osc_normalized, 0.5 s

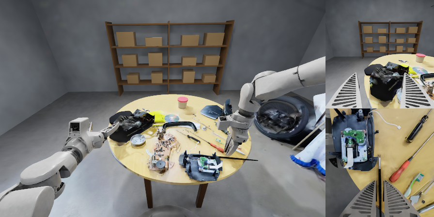R 352 -303 47, 1 7 -100, 99 -13 0, 18. L 387 312 203, 97 0 -24, 0 -100 0, 118. Base. Camera -121 24 590, 86 1 -51, 0 -100 -1

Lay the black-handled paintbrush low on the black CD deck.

[-0.013, 0.014, 0.006, 0.000, -0.008, 0.037, 0.70, 0.000, 0.000, 0.000, 0.000, 0.000, 0.000, -0.97, 0.000, 0.000, 0.000]
